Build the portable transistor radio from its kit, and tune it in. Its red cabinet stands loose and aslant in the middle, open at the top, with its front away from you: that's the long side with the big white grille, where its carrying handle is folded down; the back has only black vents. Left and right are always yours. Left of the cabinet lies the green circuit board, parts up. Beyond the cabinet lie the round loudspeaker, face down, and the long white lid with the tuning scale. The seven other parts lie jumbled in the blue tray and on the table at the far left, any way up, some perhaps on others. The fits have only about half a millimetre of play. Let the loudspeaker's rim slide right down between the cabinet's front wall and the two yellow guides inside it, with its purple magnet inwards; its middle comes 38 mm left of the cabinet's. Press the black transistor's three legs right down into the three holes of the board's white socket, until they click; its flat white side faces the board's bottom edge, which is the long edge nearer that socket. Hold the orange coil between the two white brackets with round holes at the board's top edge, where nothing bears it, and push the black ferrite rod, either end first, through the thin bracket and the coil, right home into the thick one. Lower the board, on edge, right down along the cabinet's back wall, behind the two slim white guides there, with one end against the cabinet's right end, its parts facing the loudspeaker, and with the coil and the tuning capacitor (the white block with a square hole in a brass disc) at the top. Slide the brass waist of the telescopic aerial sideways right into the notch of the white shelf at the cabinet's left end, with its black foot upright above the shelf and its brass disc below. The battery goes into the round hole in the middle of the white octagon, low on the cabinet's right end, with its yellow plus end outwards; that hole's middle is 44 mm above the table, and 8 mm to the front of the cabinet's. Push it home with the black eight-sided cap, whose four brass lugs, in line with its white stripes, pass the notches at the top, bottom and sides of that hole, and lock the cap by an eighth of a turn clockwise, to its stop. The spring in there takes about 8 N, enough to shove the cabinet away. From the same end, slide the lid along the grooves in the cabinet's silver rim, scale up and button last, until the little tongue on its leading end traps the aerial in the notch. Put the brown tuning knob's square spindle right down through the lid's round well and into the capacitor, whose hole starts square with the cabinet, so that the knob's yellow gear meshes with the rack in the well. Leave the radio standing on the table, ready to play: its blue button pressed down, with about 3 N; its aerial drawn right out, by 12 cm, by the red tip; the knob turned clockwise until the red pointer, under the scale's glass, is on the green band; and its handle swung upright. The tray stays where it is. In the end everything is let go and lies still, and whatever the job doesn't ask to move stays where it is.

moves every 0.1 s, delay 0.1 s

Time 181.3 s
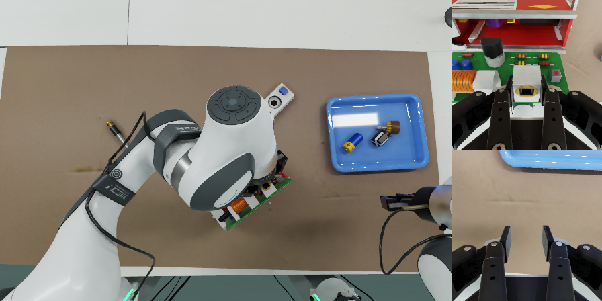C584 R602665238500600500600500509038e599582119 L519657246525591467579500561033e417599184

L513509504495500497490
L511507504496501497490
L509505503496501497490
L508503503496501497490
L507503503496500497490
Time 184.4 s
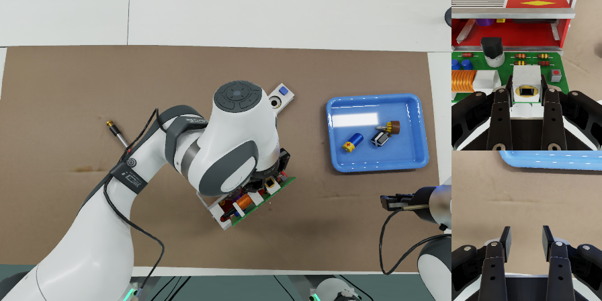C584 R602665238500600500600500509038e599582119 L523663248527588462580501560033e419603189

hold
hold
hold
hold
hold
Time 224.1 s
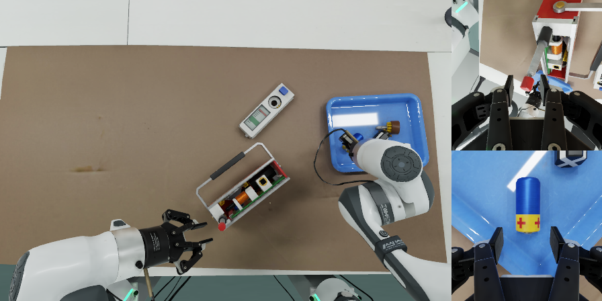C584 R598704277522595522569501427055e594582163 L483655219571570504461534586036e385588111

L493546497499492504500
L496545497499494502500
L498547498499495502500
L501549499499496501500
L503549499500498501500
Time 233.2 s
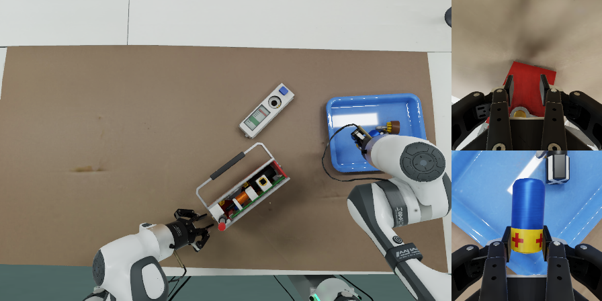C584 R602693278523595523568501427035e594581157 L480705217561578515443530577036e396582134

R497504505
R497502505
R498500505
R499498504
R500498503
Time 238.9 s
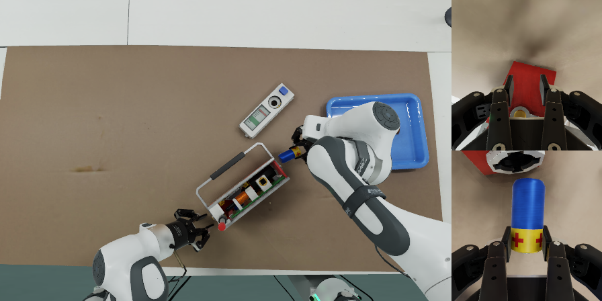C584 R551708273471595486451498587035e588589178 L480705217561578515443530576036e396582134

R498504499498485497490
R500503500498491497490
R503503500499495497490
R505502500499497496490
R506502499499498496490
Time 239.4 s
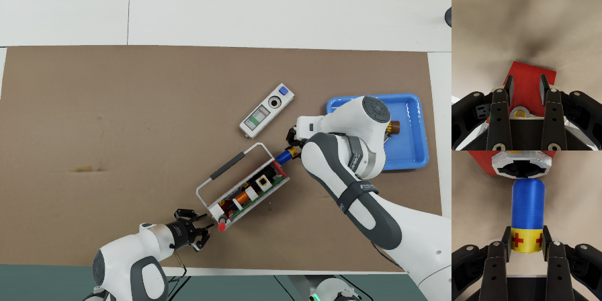C584 R549709273473595482440498580035e587590181 L480705217561578515443530576036e396582134

R506501499499499496490
R504501499
R503501500
R502501500
hold
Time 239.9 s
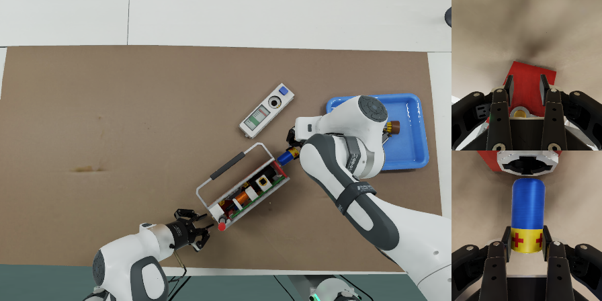C584 R550710273477595481438500578035e587590181 L480705217561578515443530576036e396582134

hold
hold
hold
hold
hold
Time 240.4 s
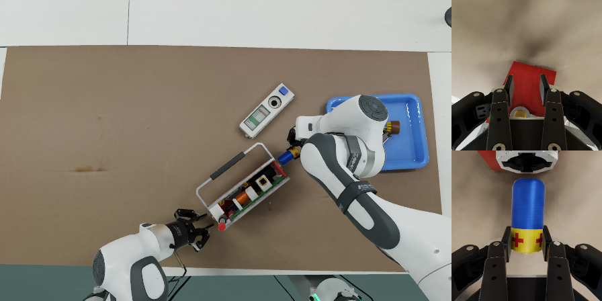C584 R551710273476595481439501579035e587590181 L480705217561578515443530576036e396582134

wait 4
R498499498 L503502503
R496499496500499501490 L506503505
R495499495 L508504507
R495499495 L507506506
R495500495 L507508507
R495500494 L508511508
R495500493501500501490 L509512509
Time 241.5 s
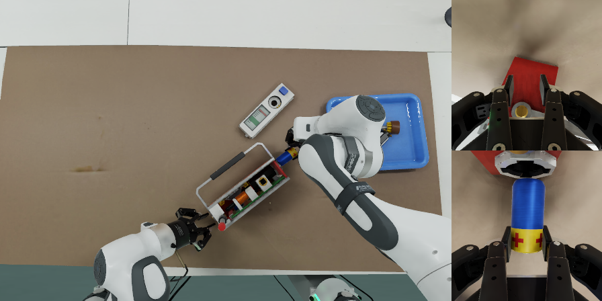C584 R549710272476595481438501579035e587590181 L482704218562577515443530577036e397582135

R495500492 L510513509
R496500493 L508512508
R497500493 L506511507
R498500494 L504510505
R499500494 L503509504
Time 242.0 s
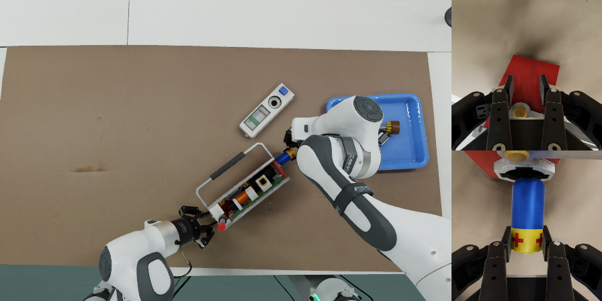C584 R548710272476595480438501578035e587590181 L484705219561578515443531576036e398582138

R499500494 L502508504
R499500494 L502508503
R499499495 L502506503
R498498496 L501504502
R498496497 L501501501
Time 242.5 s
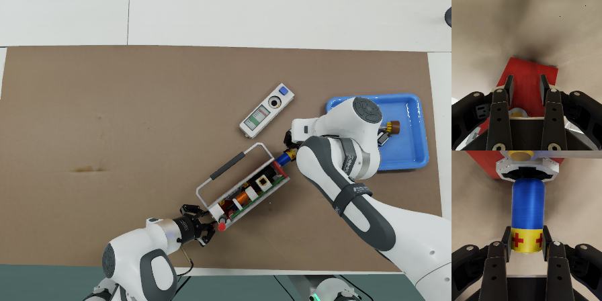C584 R548711271477595480438501578035e587590181 L484707220561578514443530577036e399582141

R498495497
R498496498 L500497500
R499498500 L499497500
R500500501 L499497500
R500502502 L499497500
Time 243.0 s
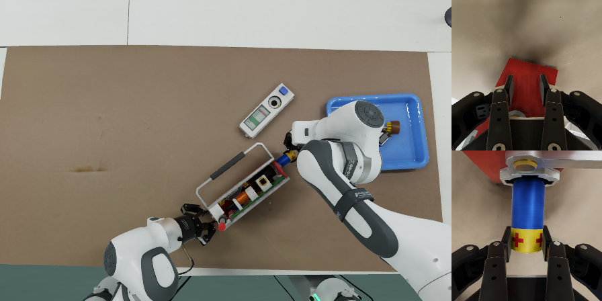C584 R548709270476595482438499579035e587589179 L485708221561578514443530576036e400582143

R500502502 L499497500
R500502502 L499497500
R500502502 L499497500
R500502502 L499497500
R500502502 L499497500
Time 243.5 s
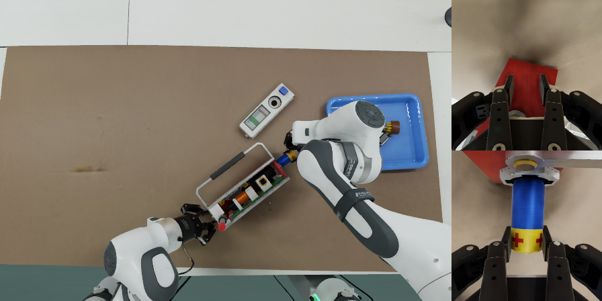C584 R548709270476595482439499579035e587589179 L485708221561578514443530576036e400582143

R500502501 L499497500
R499502501 L499497500
R497502500 L499497500
R495502498 L499497500
R493502497 L500498499
R492502495 L500498498
R492502494 L500499498
R491501494 L500500498
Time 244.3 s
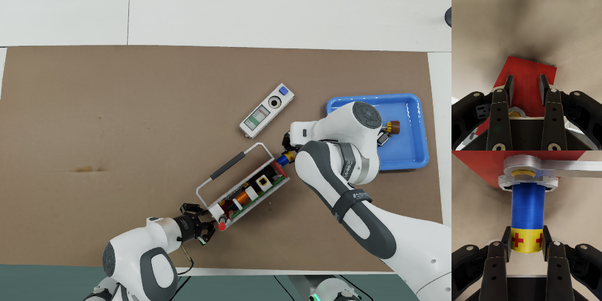C584 R546709269476595481438499578035e587589179 L484707221561578515443530577036e399582142

R489500492 L500501497
R486500490 L501501497
R483500488 L501502497
R482500486 L501502497
R485498488 L501502497
R487497489 L500502497
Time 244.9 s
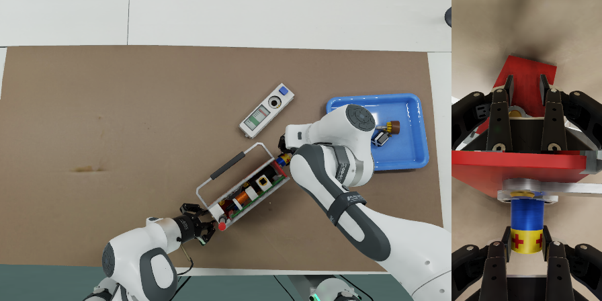C584 R543710267476595481437500578035e586589179 L484707221561578515443530577036e399582142

R487497488 L500501498
R484497487
R484497487
R484497487
R485497487
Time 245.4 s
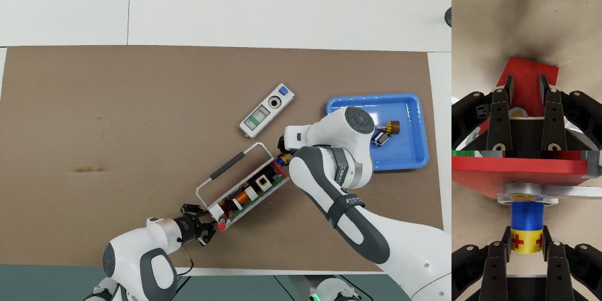C584 R543710267476595482437499578035e586589178 L485707220561578514444530577036e399582142

R485497487
R486497487
R488498487 L501499502
R488498487 L502498502
R488498487 L502498502
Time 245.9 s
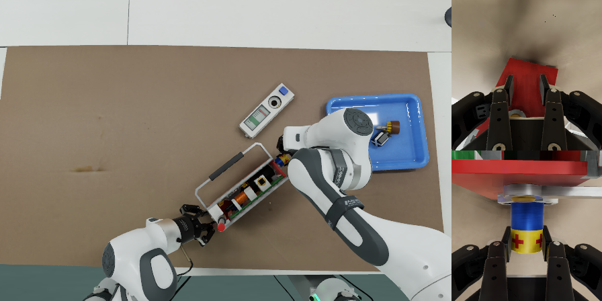C584 R542710267476595483438498579035e586588177 L484708220561578514443530576036e399582142

R488498487 L502498502
R488498487 L502498502
R488498487 L502498502
R488498487 L502498502
R488498487 L502498502
R488498487 L502498502
R488498487 L502498502
R491498490 L502498502
R493499492 L502498502
R496499495 L502498502
R498499497499499500490 L502498502
R499500499 L502498502
R501500500 L502498502
R500500500 L502498502
R499500499 L502498502
R497500497 L502498502
R494500495 L502498502
R492500493 L502498502
R489500491 L502498502
R487500489 L502498502
R484500487 L502498502
R482500486 L502498502
R480500484498499501490 L502498502
R478500482 L502498502
R476500480497498501490 L502498502
R476500480497498501490 L502498502
R476500480497498501490 L502498502
R478500482 L502498502
R480500484498498501490 L502498502
R482500486 L502498502
R484500487498499500490 L502498502
R484500487 L502498502
R484500487 L502498502
R484500487 L502498502
R484500487 L502498502
R484500487 L502498502
R484500487 L502498502
R484500487 L502498502
R484500487 L502498502
R484500487 L502498502
R484500487 L502498502
R484500487 L502498502
R484500487 L502498502
R484500487 L502498502
R500500500500500500490 L502498502
L502498502
L502498502
L502498502
R500501500499499500490 L502498502
R500502500 L502498502
R500502500 L502498502
R499502499 L502498502
R496502497 L502498502
R494502495 L502498502
R491502493 L502498502
R489502491 L502498502
R486502489 L502498502
R484502487 L502498502
R482502485498499500490 L502498502
R480502484 L502498502
R478502482497498500490 L502498502
R476502480497498500490 L502498502
R476502480497498500490 L502498502
R476502480497498500490 L502498502
R478502482497498500490 L502498502
R480502484 L502498502
R482502485498499500490 L502498502
R484502487 L502498502
R484502487 L502498502
R484502487 L502498502
R484502487 L502498502
R484502487 L502498502
R484502487 L502498502
R484502487 L502498502
R484502487 L502498502
R484502487 L502498502
R484502487 L502498502
R484502487 L502498502
R484502487 L502498502
R484502487 L502498502
R484502487 L502498502
R500500500500500500490 L502498502
L502498502
L502498502
L502498502
R500499500499499500490 L502498502
R500497500498498500490 L502498502
R499497500 L502498502
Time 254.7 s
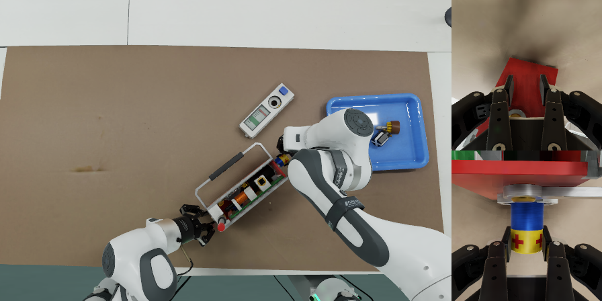C584 R542710267476596483438498579035e586588177 L484707220561578514443531576036e399582142

R499497499 L502498502
R496497497 L502498502
R494497495 L502498502
R491497493 L502498502
R489497491 L502498502
R486497489 L502498502
R484497487 L502498502
R482497485 L502498502
R480497484 L502498502
R478498482498498500490 L502498502
R476498480497498500490 L502498502
R477498481497498500490 L502498502
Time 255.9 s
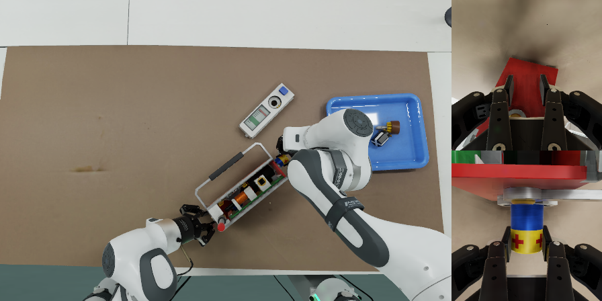C584 R541710267476595483438498578035e586588177 L484707220561578514443531576036e399582142

R484499485 L502498502
R495499492 L501499501
R500499495 L501499501
R502499496499500499490 L501499501
R504499498 L501499501
R504499498 L501499501
R503499498 L501499501
R503499498 L501499501
R503499498 L501499501
R503499498 L501499501
R503499498 L501499501
R503499498 L501499501
R503499498 L501499501
R503499498 L501499501
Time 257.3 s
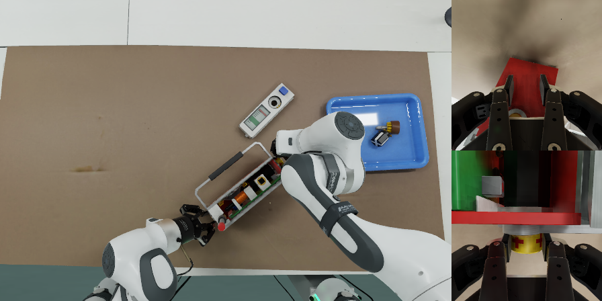C584 R537710264476595482437499578035e585588177 L484707220561578514443531576036e399582142

R503499499
R503499499
R503499499
R502499499
R502499499
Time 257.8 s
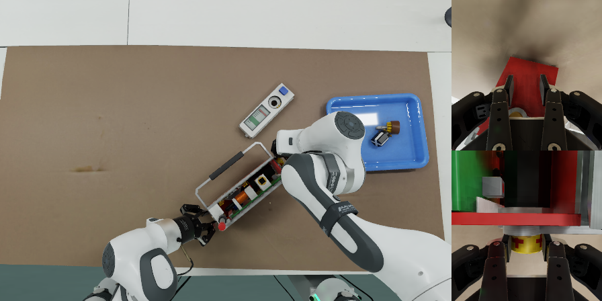C584 R537709264476595482437499578035e585588177 L484707220561578515443531576036e399582142

hold
hold
hold
R501500499500500500514
R501500499500500500510
R501500499500500500510
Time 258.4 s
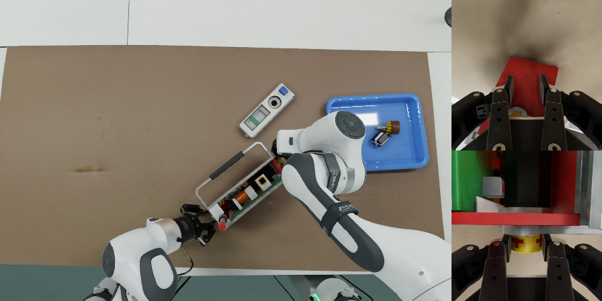C584 R538709264476595481437500578037e585588176 L485707221561578515443531576036e399582142

hold
R498500503
R498501503
R498501503
R498501503
R498501503
R498501503
R498501503
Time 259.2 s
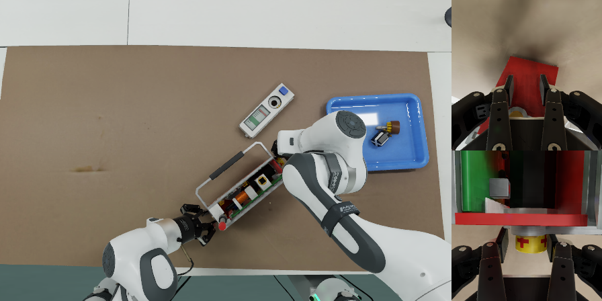C584 R538709263476595480437501578045e585588176 L485707221561578515443531576036e399582142

R498501502
R498501501
R502490502
R506480502
R508468503
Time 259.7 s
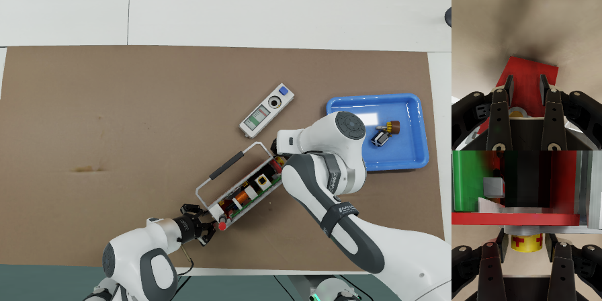C584 R537709265476596482437499578045e585588176 L485707221561578515443531576036e399582142

R509458503
R510452503
R510450502
R525466504500500497500
R540484507502500494500
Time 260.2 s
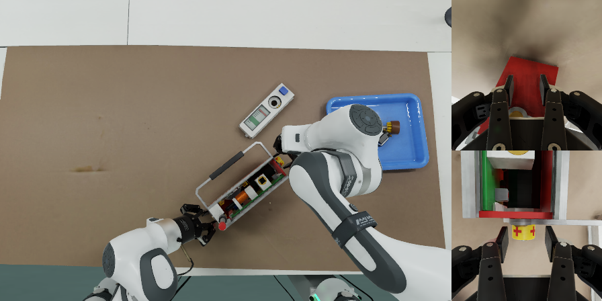C584 R537695266475595484436497577045e587585171 L485707221561578515443530576036e399582142

R552499509503500492500
R558507508503500491500
R560510508504499491500
R559509508506498491500
R559508508506497491500
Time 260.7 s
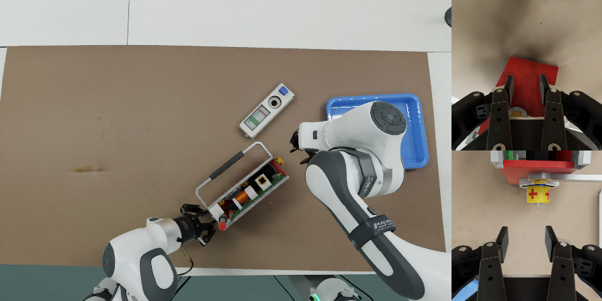C584 R552693269482598488437498577045e589584168 L485707221561578515443530577036e399582142

R559507507507497491500
R558506506506497491500
R559506506506498491500
R560506506506498491500
R559506506507497491500
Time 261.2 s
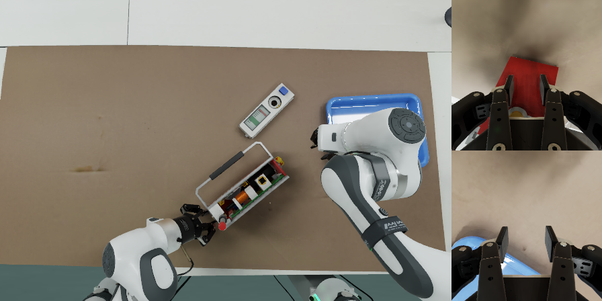C584 R570697273492600497435498576045e591583166 L485707221561578515443530577036e399582142

R559506506507497491515
R559506506506497490515
R558506505506497491514
R558506506506497491500
R559506506506497491500
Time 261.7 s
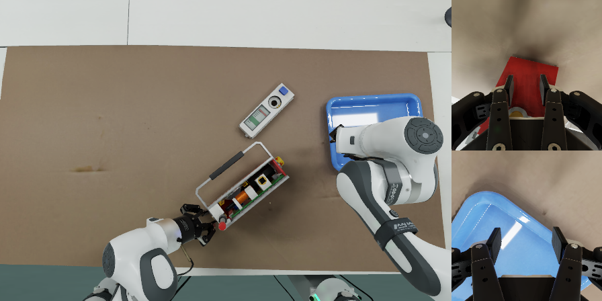C584 R587699277502600506434497575060e593583165 L485707221561578515443530577036e399582142

R558506505506498491500
R558506505506498491500
R558506506505498490500
R555506505505497491500
R544505504503498493500
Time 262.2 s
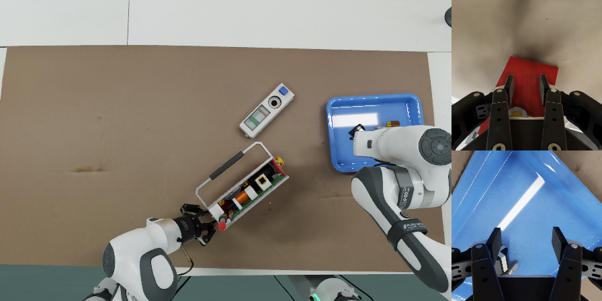C584 R605701280512598515432497573060e595583165 L485707221561578515443530577036e399582142

R539506504502498494500
R535506504502498494500
R534506505502498494500
R532508504501499495500
R529508504501499495500
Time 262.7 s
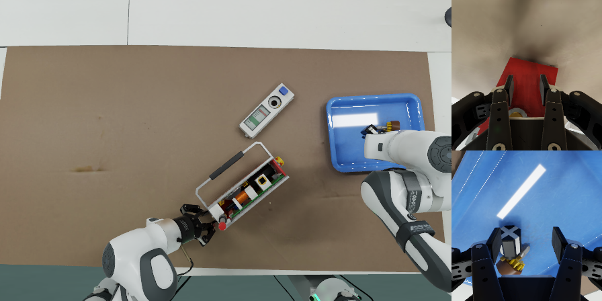C584 R615702281517597520431497572060e597583165 L484707220561578515443530576036e399582142

R527508504500499495500
R525509504500499496500
R525509504500500496500
R525509505500500496500
R524509505500500496500
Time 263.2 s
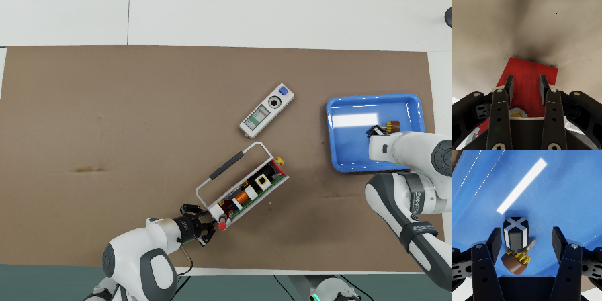C584 R619702282519596522430497571060e598583165 L484707220561578515443530576036e399582142

R521508504499500497500
R518508503499500497500
R516507503499500497500
R516507503499500497500
R516507503
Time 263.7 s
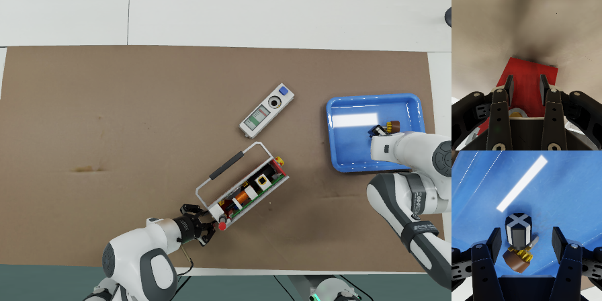C584 R621702282520595523430497571060e598583166 L484707220561578515443530576036e399582142

R516507502
R514506503
R509504504
R504501505
R501499505
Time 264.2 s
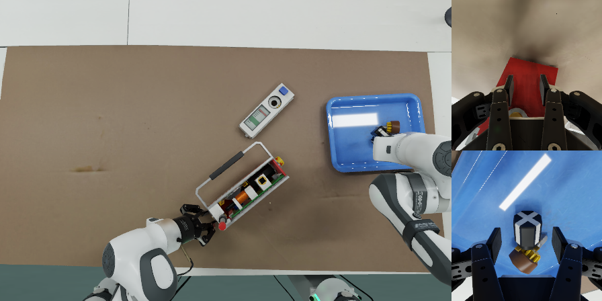C584 R625705282522595522430500571060e599584168 L484707220561578515443530576036e399582142

R499498503
R499498501
R499499499
R498500498
R498500498
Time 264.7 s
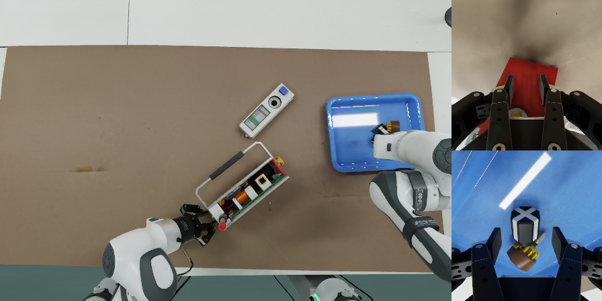C584 R626704283522595523430499571060e599584169 L484707220561578515443530577036e399582142

R498500498
R498500498
R498500498
R498500498
R498500498
R499500498
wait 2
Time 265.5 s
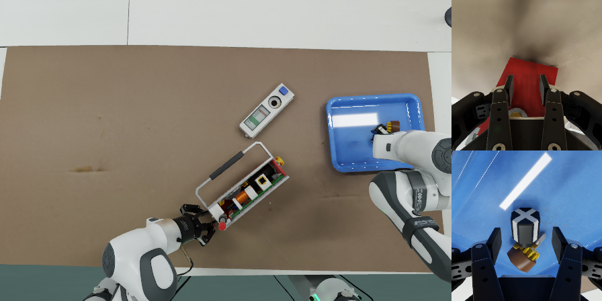C584 R625705283522595522430500571060e599584169 L484707220561578515443530577036e399582142

hold
R501507500
R502513501
R502514502
R503517503
R504517505
R505516507
R505512507
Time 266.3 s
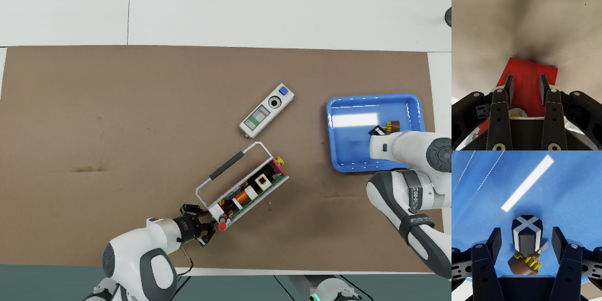C584 R625709282522595520430501571060e599585171 L484707220561578515443530577036e399582142

R507511507
R507510508
R508510508
R508511509
R508509509
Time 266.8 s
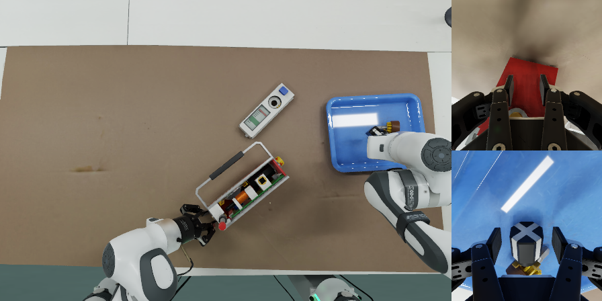C584 R625712283522595520430501571060e599586173 L484707220561578515443530577036e399582142

R508507509
R507504508
R507503508
R507502508
R507502508
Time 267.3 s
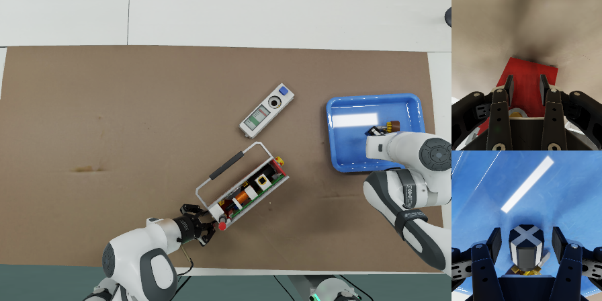C584 R626713283522595520430501571060e599587175 L484707220561578515443530577036e399582142

R506502506
R505502504
R502502502
R501500501
hold
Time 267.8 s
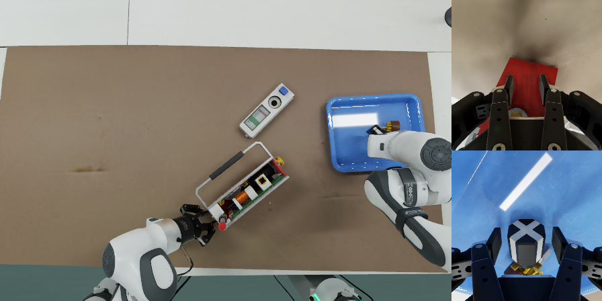C584 R627714285522595522430500571060e600587176 L484707220561578515443530577036e399582142

hold
hold
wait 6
R499499499499500500460
R499499499499500500460
R499499499499500500460
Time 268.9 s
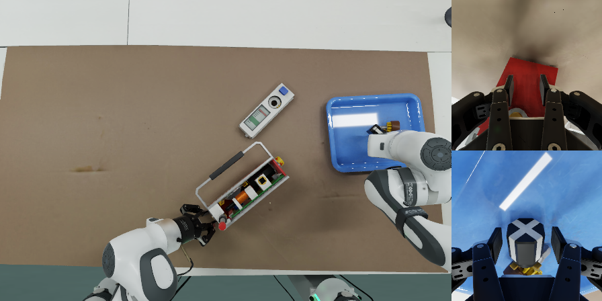C584 R627714285522595522430500571049e600587176 L484707220561578515443530577036e399582142

R499499499499500500460
R499499499499500500461
R499499499499500500461
R499499499500500500461
hold
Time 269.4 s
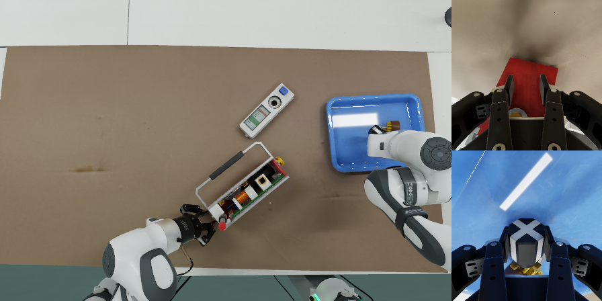C584 R627714285522595522430500571039e599587176 L484707220561578515443530577036e399582142

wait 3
R500479499
R500459499
R500441499
R499429498
R498446496
